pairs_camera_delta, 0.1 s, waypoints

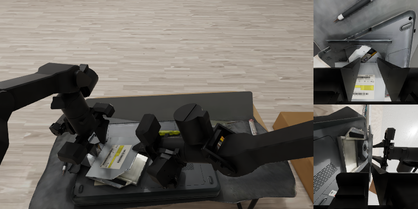R -49 113 562, -85 10 52, -42 -74 -53, 1. L -163 121 620, 18 74 65, 33 -67 67, 40. Camera 583, 0 -72 -70

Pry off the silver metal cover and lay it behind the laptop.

R: position x=+0 y=+0 z=+0 rotation rx=+0.1 ry=-0.2 rz=+0.2 grip=-1 | L: position x=+1 y=+6 z=+3 rotation rx=-1.5 ry=-0.2 rz=+0.8 grip=-1
